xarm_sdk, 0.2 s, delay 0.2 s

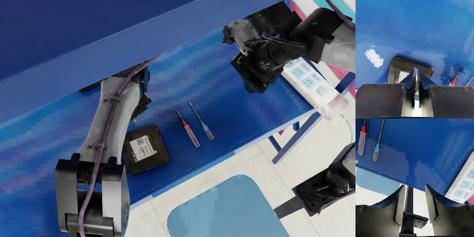R 292 -215 148, 37 18 -91, 42 -91 -1, 39. L 388 80 74, 34 11 -93, 21 -98 -4, 3. Camera 14 144 841, 37 -20 -91, -47 -88 0
right.set_servo_cartesian([292.5, -215.0, 147.5, -179.5, -24.1, 24.9])
right.set_gripper_position(383)
left.set_servo_cartesian([388.2, 79.6, 73.6, -177.8, -20.8, 11.2])
left.set_gripper_position(30)

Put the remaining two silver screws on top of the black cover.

right.set_servo_cartesian([292.3, -215.0, 147.4, -179.6, -24.1, 24.8])
right.set_gripper_position(391)
left.set_servo_cartesian([336.2, 89.5, 92.0, -180.6, -21.6, 5.4])
left.set_gripper_position(0)
